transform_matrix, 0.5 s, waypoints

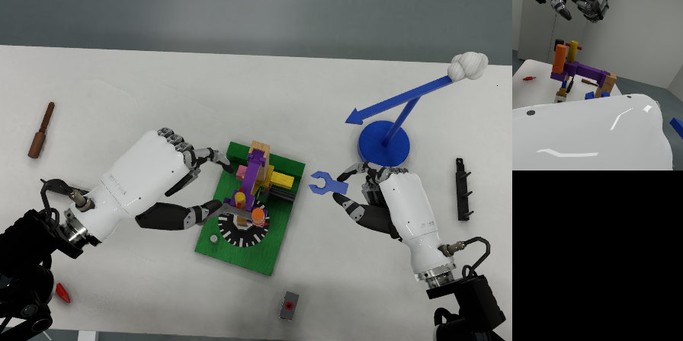R 400 -93 235, 23 96 -13, 93 -18 33, 15, tips -42 134 182, -43 172 195, -48 131 147, -67 136 137, -87 143 129. L 366 60 324, 3 -87 -49, 79 -28 55, 39, tips 17 105 196, 16 177 200, 28 130 154, 49 134 148, 71 139 144. Camera 195 9 956, 30 2 -96, 6 -100 0
right matrix: -0.294 0.927 0.231 0.400 0.199 -0.176 0.964 -0.093 0.935 0.330 -0.133 0.235; gripper: 0.015; thumb: -0.042 0.134 0.182; index: -0.043 0.172 0.195; middle: -0.048 0.131 0.147; ring: -0.067 0.136 0.137; little: -0.087 0.143 0.129
left matrix: 0.612 0.790 0.033 0.366 0.409 -0.280 -0.869 0.060 -0.677 0.545 -0.494 0.324; gripper: 0.039; thumb: 0.017 0.105 0.196; index: 0.016 0.177 0.200; middle: 0.028 0.130 0.154; ring: 0.049 0.134 0.148; little: 0.071 0.139 0.144

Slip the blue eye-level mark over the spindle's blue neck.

right matrix: -0.030 0.995 0.090 0.367 0.016 -0.090 0.996 -0.028 0.999 0.031 -0.014 0.189; gripper: 0.000; thumb: -0.042 0.133 0.182
left matrix: 0.564 0.825 0.017 0.329 0.583 -0.384 -0.715 0.200 -0.584 0.414 -0.699 0.247; gripper: 0.047; thumb: 0.017 0.106 0.196; index: 0.016 0.176 0.200
